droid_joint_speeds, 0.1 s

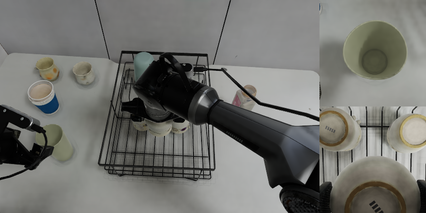R joints 52 110 -90 -17 64 55, 309 -5 172, 30 1 -96, 3 -100 0, 72. L joints 22 57 -24 -38 41 67, 222 296 158, 52 -20 -83, -36 -93 0, 94. Camera 2 -28 686, 55 4 -84, 7 -100 0

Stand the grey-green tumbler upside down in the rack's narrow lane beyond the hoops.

[-0.03, 0.07, 0.13, -0.02, -0.18, 0.07, 0.40, -0.32, 0.31, 0.14, -0.24, -0.56, 0.09, 0.05]
